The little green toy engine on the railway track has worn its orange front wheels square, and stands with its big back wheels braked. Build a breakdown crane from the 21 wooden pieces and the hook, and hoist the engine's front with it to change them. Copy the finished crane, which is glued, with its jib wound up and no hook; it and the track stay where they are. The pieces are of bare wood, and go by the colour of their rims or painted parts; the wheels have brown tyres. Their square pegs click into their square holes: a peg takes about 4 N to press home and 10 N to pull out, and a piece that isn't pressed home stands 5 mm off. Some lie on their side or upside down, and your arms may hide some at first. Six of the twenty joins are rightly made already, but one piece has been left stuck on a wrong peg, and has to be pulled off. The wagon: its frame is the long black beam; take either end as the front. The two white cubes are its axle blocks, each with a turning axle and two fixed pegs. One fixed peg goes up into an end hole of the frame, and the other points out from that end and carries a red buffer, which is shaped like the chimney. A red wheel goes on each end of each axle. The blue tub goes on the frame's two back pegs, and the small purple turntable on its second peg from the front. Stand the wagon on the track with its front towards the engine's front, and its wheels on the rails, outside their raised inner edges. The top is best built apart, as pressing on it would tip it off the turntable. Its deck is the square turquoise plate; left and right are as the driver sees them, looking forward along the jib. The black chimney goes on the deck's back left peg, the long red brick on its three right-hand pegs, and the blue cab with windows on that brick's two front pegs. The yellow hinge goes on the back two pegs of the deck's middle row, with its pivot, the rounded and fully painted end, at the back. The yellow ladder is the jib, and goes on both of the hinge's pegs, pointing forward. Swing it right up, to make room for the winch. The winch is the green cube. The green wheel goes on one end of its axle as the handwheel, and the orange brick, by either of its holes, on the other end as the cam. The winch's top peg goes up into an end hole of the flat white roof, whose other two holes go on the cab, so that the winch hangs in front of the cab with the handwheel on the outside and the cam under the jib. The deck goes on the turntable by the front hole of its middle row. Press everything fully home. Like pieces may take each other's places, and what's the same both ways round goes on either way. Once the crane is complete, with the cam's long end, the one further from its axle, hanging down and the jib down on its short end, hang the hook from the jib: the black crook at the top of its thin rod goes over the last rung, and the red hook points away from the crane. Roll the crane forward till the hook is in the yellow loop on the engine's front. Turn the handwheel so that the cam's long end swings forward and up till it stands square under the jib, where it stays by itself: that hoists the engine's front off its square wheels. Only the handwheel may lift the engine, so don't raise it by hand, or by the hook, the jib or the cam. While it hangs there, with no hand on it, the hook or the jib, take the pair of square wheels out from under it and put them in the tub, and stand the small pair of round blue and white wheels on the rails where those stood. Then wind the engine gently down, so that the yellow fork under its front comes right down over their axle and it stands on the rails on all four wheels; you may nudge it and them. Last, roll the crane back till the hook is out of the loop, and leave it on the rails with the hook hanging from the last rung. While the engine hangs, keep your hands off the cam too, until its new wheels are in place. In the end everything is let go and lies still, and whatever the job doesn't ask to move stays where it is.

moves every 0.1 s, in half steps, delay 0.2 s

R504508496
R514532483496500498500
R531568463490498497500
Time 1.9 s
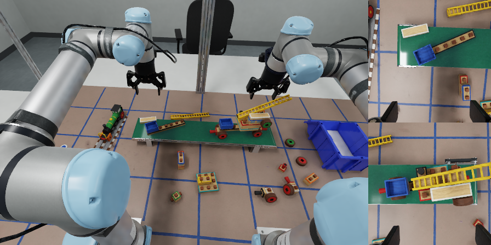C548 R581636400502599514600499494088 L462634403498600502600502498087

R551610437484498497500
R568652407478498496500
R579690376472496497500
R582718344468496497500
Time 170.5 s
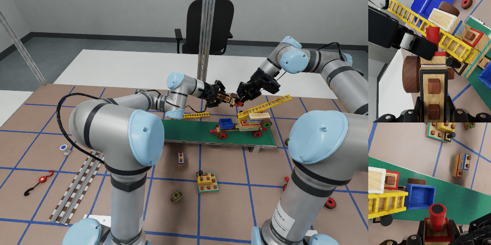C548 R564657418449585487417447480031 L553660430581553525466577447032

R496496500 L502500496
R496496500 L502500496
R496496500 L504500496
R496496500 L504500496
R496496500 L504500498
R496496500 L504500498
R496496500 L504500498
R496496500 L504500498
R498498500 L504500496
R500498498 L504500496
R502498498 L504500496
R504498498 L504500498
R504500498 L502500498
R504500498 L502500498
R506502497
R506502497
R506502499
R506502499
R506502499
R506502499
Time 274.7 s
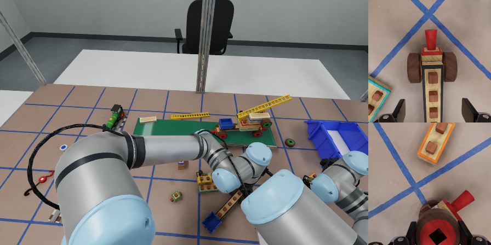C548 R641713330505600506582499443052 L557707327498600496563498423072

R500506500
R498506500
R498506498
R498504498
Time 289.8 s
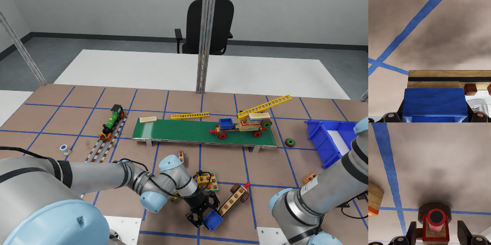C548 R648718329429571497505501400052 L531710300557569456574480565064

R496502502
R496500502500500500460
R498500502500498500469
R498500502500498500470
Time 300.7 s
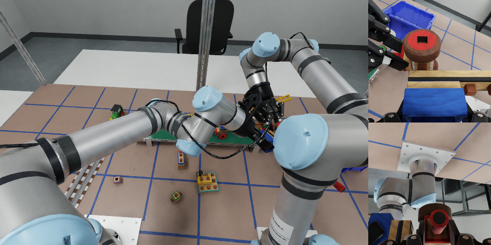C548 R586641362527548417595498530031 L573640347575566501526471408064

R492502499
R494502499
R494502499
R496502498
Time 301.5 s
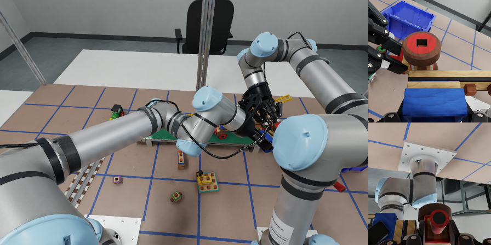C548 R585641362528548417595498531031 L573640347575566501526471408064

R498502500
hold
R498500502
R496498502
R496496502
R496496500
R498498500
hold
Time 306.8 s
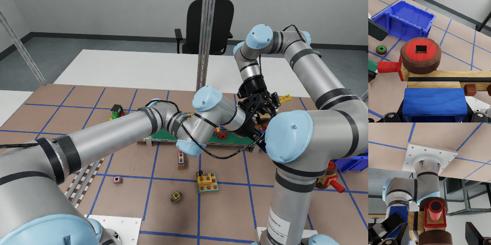C548 R580637368526548416596497529071 L573640347575566501525471408064

R497496506
R497498506
R497498506
R497498506
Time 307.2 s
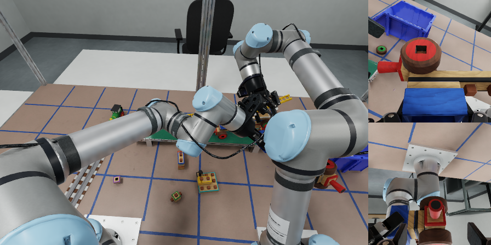C548 R580636369526548416596497529073 L573640347575566501525471408064

R497498508
R497496508
R497496508
R499498506
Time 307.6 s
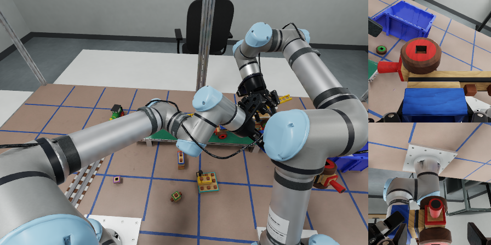C548 R580636370526548416596497528073 L573640347575566501525471408064

R498498504
hold
hold
hold
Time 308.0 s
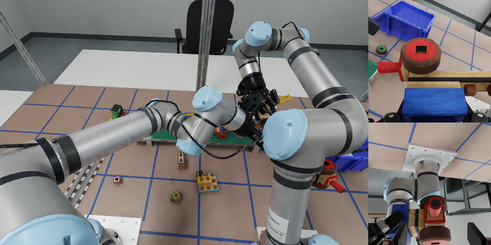C548 R579635371526548416596497528073 L573640347575566500525471408064

hold
L512510495494500505490
L533532485485500513490
L542542480480502520490
L538538480484502518490
L527528486487502513490
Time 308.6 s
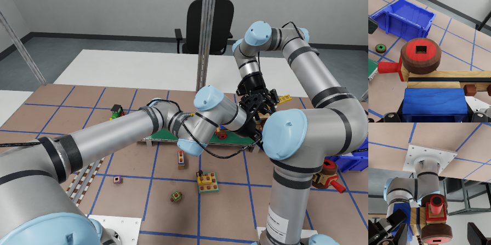C548 R579635371526548416596497529073 L574641347574567499526470408064

L515518491493502507490
L508510495
L504506498
L504502498
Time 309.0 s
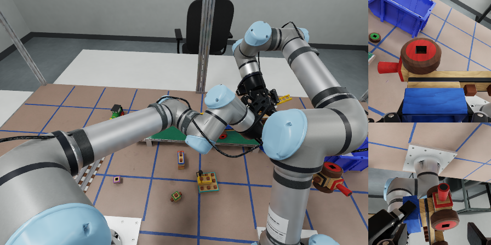C548 R579635371526548416596497529073 L578645345570571494527466410064

hold
L486502505498494502490
L440504528491480509490
L372512552480460518490
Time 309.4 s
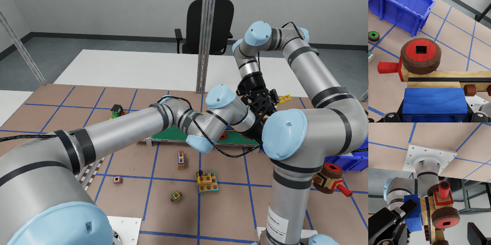C548 R579635371526548416596497529073 L578645345570571494527465410064

L294524573466436529490
L222538575453414536490
L262534558461426530490
L226548537453414534490
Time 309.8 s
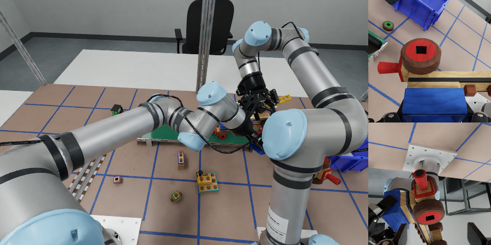C548 R579635371526548416596497529073 L566646350566575498542461418064

L299538516466436525490
L263554495456422528490
L240568469451412531490
L286558467458426524490
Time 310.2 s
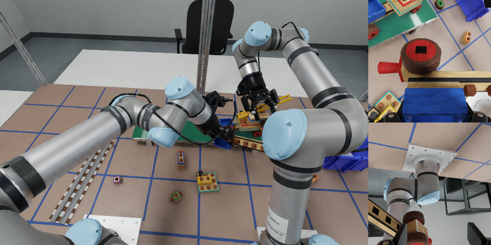C548 R579635371526548416596497529073 L536651356555584503570456444064

L278568444454420526490
L297572428456420524490
L314572420458424524490
L353562429466438519490
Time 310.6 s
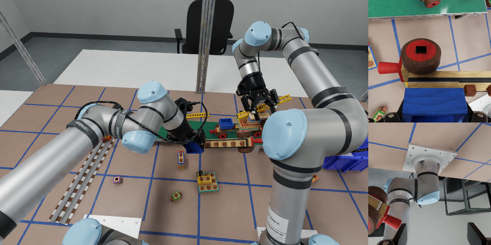C548 R579635371526548416596497529073 L508658352544590503588458478064

L401546447475456512490
L443530465485474507490
L470516481492486505490
L485510491496494502490
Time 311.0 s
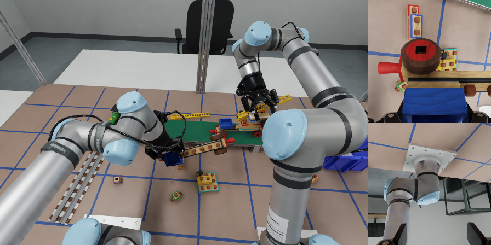C548 R579635371526548416596497529073 L490665344536593500593464509064

L491506495
L494504499
L496502498
hold
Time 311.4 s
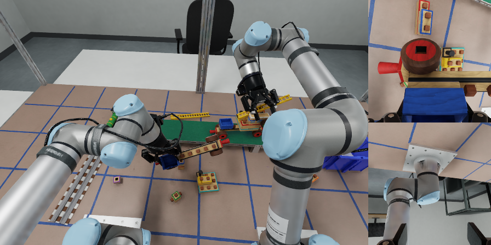C548 R579635371526548416596497529073 L487666342535594499593466513064

hold
L496502504500498500490
L481508516498494502490
L461516534494488505490
L430528552489480507490
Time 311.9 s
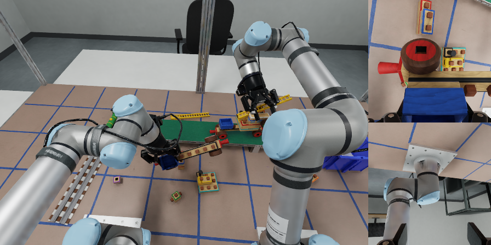C548 R579635371526548416596497529073 L487667342535594499593466514064

L398538569483470510490
L365548581479462510490
L331556588473456510490
L301562584469450511490
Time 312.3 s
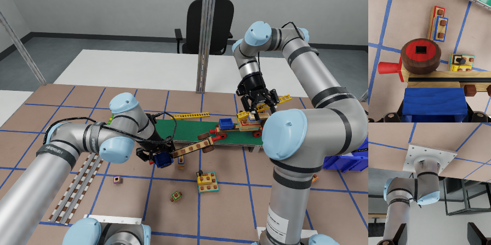C548 R579635371526548416596497529073 L479670348532595498592469522064

L274568573465444507490
L252572555460440506490
L304554534470452503490
L294556515468450499490
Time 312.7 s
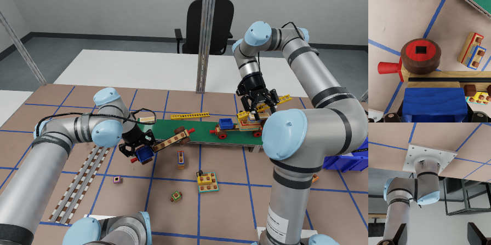C548 R579635371526548416596497529073 L457678358529595492587477544064

L286556491465448495490
L266560469463444491490
L254562444461440486490
L311548449469452489490
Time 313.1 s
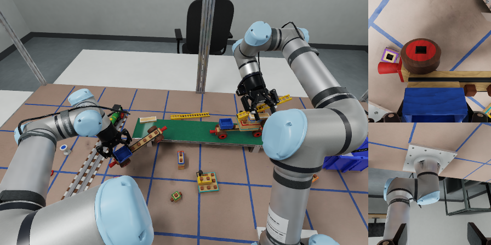C548 R579635371526548416596497529073 L431685360531594485575485565064

L317546428470452485490
L325544411472452480490
L325544391472448476490
L332544375474446474490
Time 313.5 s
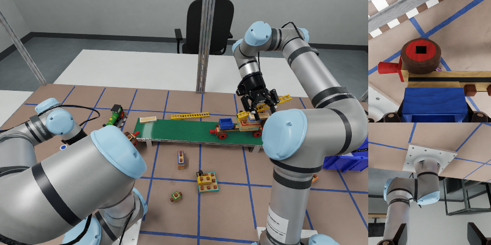C548 R579635371526548416596497529073 L406692354540589479558493581064

L347540367477448472490
L369536367481452472490
L392530375486456473490
L416524389490462477490
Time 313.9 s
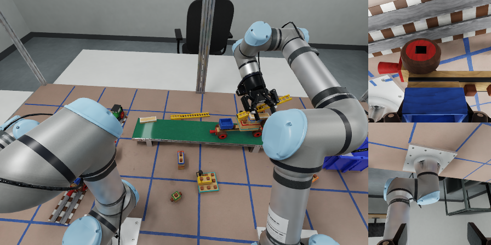C548 R579635371526548416596497529073 L385697340553582480539498592064

L437520407492470481490
L458514432495478486490
L472508456497486490490
L484504475497492494490
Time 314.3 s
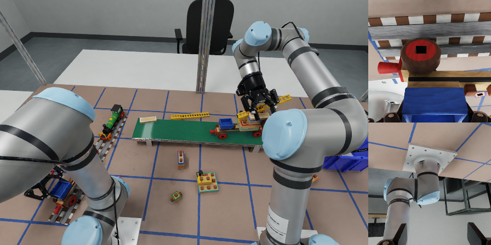C548 R579635371526548416596497529073 L374700326564575485523499597064

L491502489
L493500495
L496500498
hold
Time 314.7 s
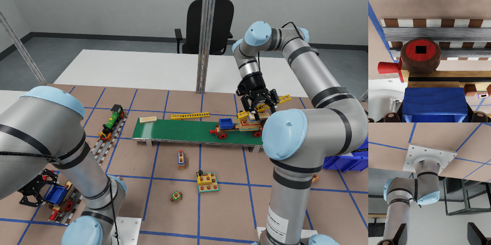C548 R579635371526548416596497529073 L372701322567573488518500598064

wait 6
L500512502502502502490
L500524502503502506490
L500528502503502506490
L502530500
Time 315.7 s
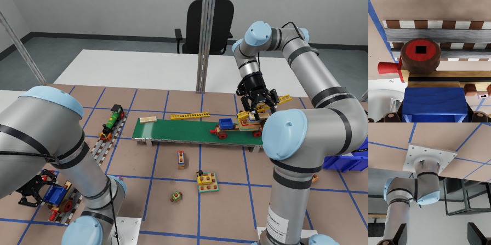C548 R579635371526548416596497529073 L371701322567573488518500598064

L502528500
L502522500
L502518500
L502514500
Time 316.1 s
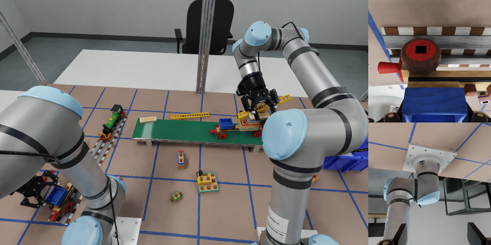C548 R579635371526548416596497529073 L371704322565575488519500598064

L504510500
L504508500500500500516
L504506500500500500516
L502504500500500500516
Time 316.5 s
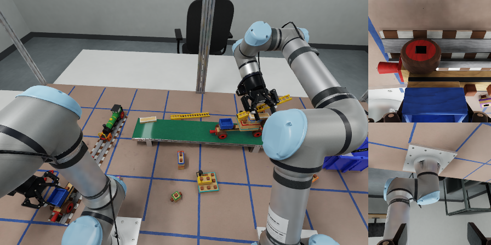C548 R579635371526548416596497529073 L371706322565575488519500598064

L502502500500500500516
L502502500500500498516
hold
hold
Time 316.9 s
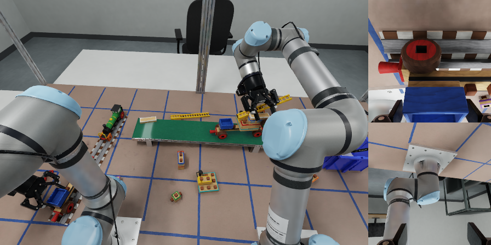C548 R579635371526548416596497529073 L371707322565575488519500598078

hold
hold
hold
hold
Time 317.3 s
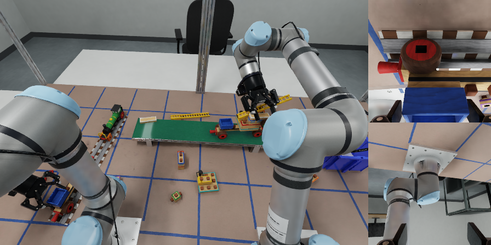C548 R579635371526548416596497529073 L372707322566574488519500598080

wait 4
L498498500
L496496500
L488488503
L482478504
L480478504
L478474504
L474470504
L478474504
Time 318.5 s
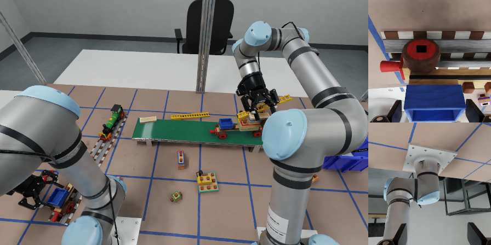C548 R579635371526548416596497529073 L370705322566574488519500598080

L476472504
L474470504
L476472504
L482478504
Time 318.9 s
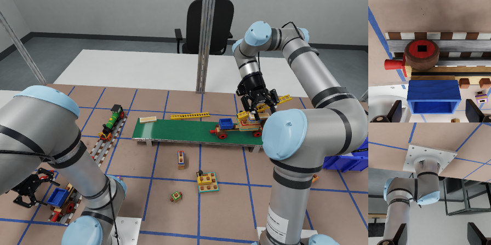C548 R579635371526548416596497529073 L367701323566574488519500598080

L488486501
L494492501
L496498500
hold
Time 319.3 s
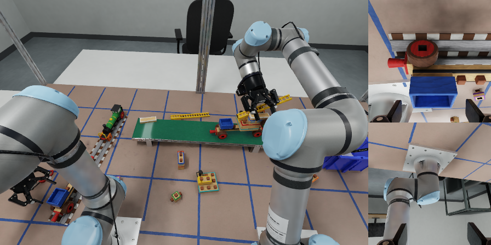C548 R579635371526548416596497529073 L365698323566574488519500598079

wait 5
L495498492500496500500
L479490472500486500500
L459482441500472500500
L437470403500456500500
L423460364500440502500
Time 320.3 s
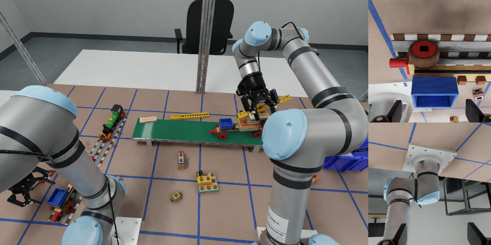C548 R579635371526548416596497529073 L363698322566574489517500599079

L418452329500426502500
L424446302500418502500
L439444287500414500500
L458444285500414500500
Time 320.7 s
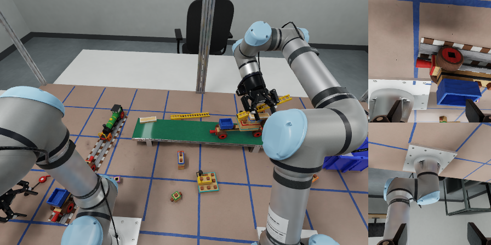C548 R579635371526548416596497529073 L355694308567574504494500600079

L478448297500420500500
L494454326500432500500
L502464367500448500500
L504476413500466500500
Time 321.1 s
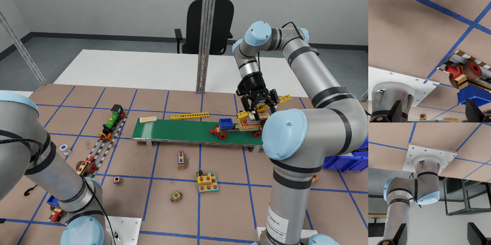C548 R579635371526548416596497529073 L348688283561574527460499592079

L503486449500480500500
L502492474500490500500
L501496488
L501496494
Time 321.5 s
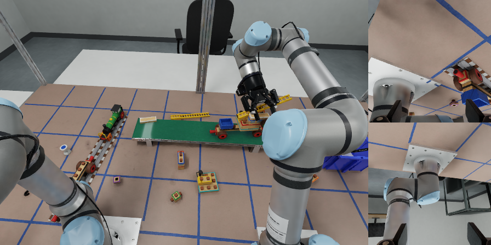C548 R579635371526548416596497529073 L349684270556574537445499584079

hold
hold
hold
hold
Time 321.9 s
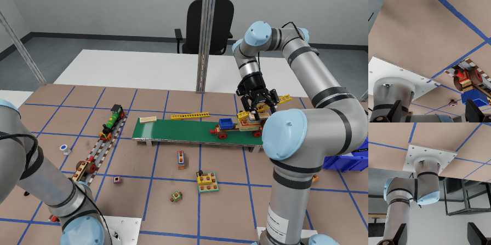C548 R579635371526548416596497529073 L349684269555574538444499583079

R494506503
R479520512506498497500
R452544526514496495500
R417574542525494492500
R379604557535490489500
R340630569545490488500
R298652575553488489500
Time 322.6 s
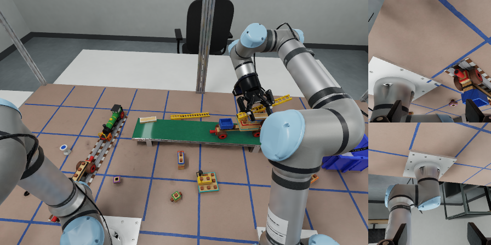C548 R575639373528552419595494529073 L349684269555574538444499583079

R333622559543492492500
R302634556548492494500
R269644549552492497500
R308616535542494500500
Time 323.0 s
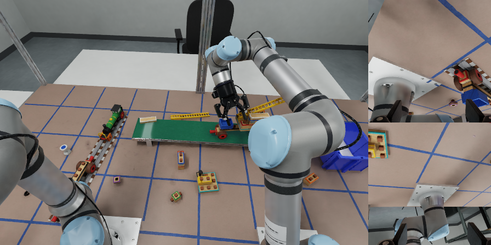C548 R555655382534565432594483531073 L349684269555574538444499583079

R267632527549494504500
R325598516537496505500
R278614506543494508500
R234628490549494514500
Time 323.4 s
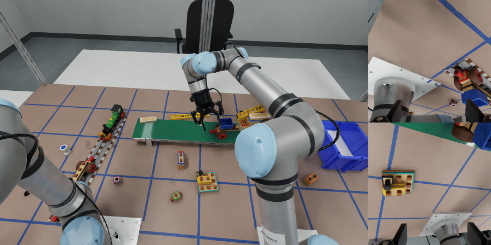C548 R530670387536577447593477530073 L349684269555574538444499583079

R278604486541496512500
R238614466546496518500
R304584468532498515500
R266594447536498521500
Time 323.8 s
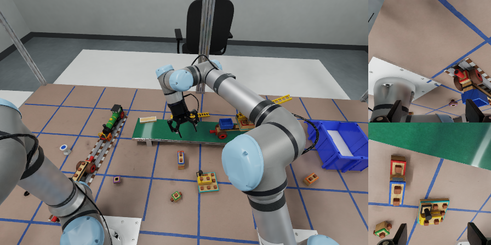C548 R503683387534587464593475527073 L349684269555574538444499583079

R236600422539498527500
R283582429530498521500
R260586405531498527500
R257582385529498530500
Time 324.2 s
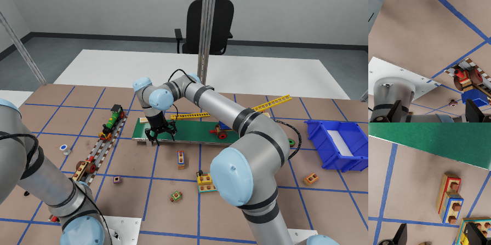C548 R476694382526594478595479524073 L349684269555574538444499583079

R306566403522498524500
R301564387522498526500
R312558380519498528500
R320554376517498529500
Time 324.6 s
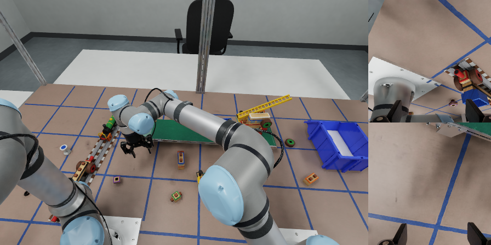C548 R448703371516598490597487523073 L349684269555574538444499583079

R343548382514498525500
R379538405510498519500
R422526433507498513500
R454518458503498508500
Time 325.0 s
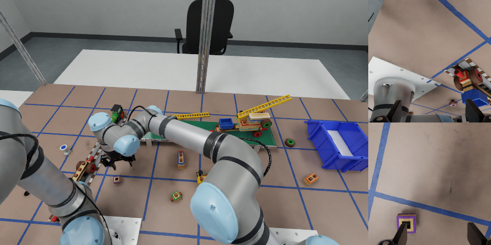C548 R427708358504600498597496523073 L349684269555574538444499583079

R476512476
R489510485
R495508490
R497508494
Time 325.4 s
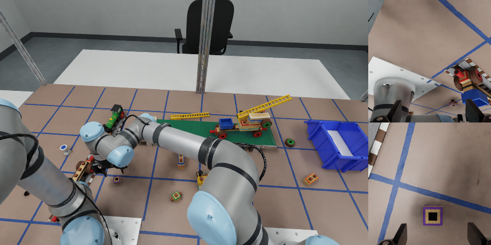C548 R420710352500600500597500523073 L349684269555574538444499583079

R497506494
R500504496
hold
hold
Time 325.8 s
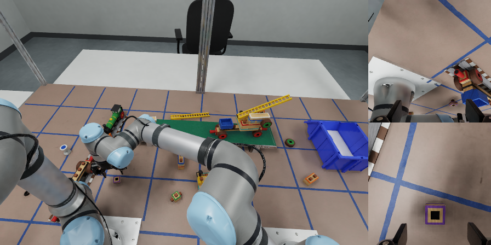C548 R419711351500600500597500523073 L349684269555574538444499583079

hold
hold
R500512502500502500479
R500524500500504500479
R500528500500504500479
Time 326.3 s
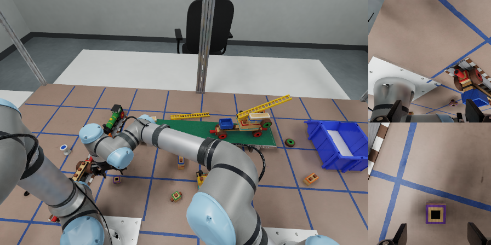C548 R419711351500600500597500523073 L349684269555574538444499583079

R500536502
R500540502500502500486
R500536502
R500538502
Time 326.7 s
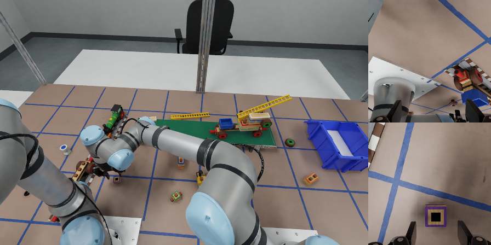C548 R419714351500600499598500522052 L349684269555574538444499583079

R500536502
R500536502
R500528502
R500524502
